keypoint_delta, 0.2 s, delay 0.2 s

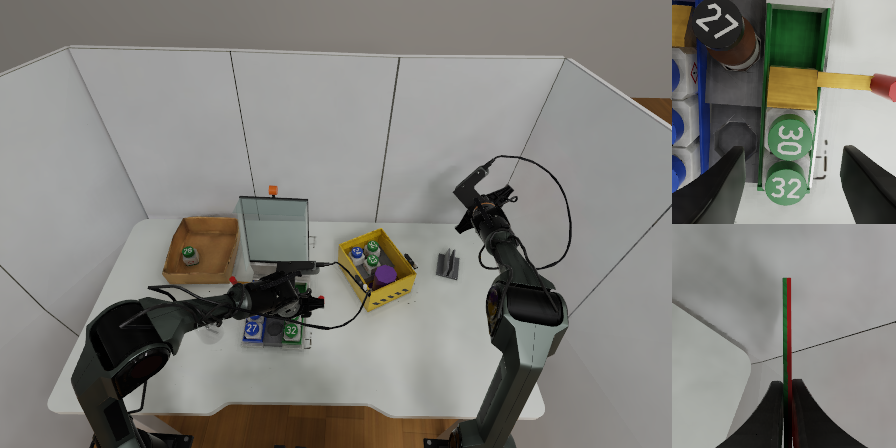R 400 684 664, 30 55 78, 66 -71 26, 4. L -95 799 413, 1 94 34, 100 -2 2, 55. Camera 923, 1 76 65, 100 -2 0

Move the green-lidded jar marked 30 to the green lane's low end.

R485509489476480521460481523 L500500500504500500495500500
